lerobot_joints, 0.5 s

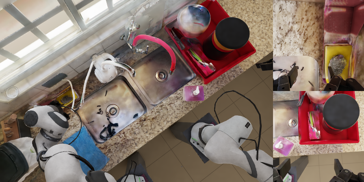R joints 9 -67 -41 -130 -34 88 -18, 201 -591 462, 26 -2 -97, -8 -100 0, 88. L joints 0 22 7 -118 -16 145 -72, 616 339 110, 12 -10 -99, 99 1 12, 65. Camera 318 16 1214, 13 -9 -99, -58 -82 0
{"right_j1.pos": 8.8, "right_j2.pos": -66.6, "right_j3.pos": -40.5, "right_j4.pos": -130.0, "right_j5.pos": -33.5, "right_j6.pos": 88.0, "right_j7.pos": -17.5, "right_grip.pos": 100, "left_j1.pos": 0.2, "left_j2.pos": 22.3, "left_j3.pos": 7.0, "left_j4.pos": -117.8, "left_j5.pos": -16.4, "left_j6.pos": 144.5, "left_j7.pos": -71.5, "left_grip.pos": 73}

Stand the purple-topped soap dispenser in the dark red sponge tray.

{"right_j1.pos": 8.8, "right_j2.pos": -66.6, "right_j3.pos": -40.5, "right_j4.pos": -130.0, "right_j5.pos": -33.5, "right_j6.pos": 88.0, "right_j7.pos": -17.5, "right_grip.pos": 100, "left_j1.pos": 1.5, "left_j2.pos": 11.3, "left_j3.pos": 8.0, "left_j4.pos": -132.8, "left_j5.pos": -17.1, "left_j6.pos": 149.0, "left_j7.pos": -67.7, "left_grip.pos": 74}
